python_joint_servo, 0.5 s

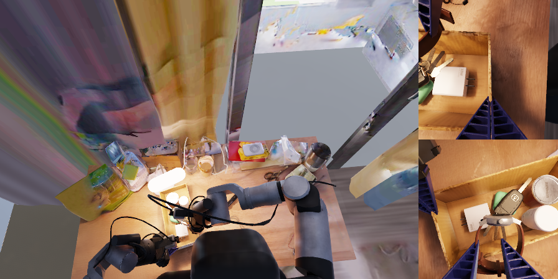R joints -86 -33 90 -102 -71 45 -80, 305 96 111, 4 48 -87, 100 -9 0, 32. L joints 9 62 -23 -125 73 47 143, 209 156 65, 14 -63 -76, -98 -22 0, 3. Camera 52 11 1235, 49 -2 -87, -8 -100 -2
right.servo_j([-1.506, -0.582, 1.568, -1.788, -1.231, 0.786, -1.389])
right.gripper.move(0.032)
left.servo_j([0.158, 1.083, -0.396, -2.182, 1.271, 0.821, 2.489])
left.gripper.move(0.003)

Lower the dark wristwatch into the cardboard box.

right.servo_j([-1.470, -0.423, 1.617, -1.635, -1.267, 0.732, -1.578])
right.gripper.move(0.028)
left.gripper.move(0.000)
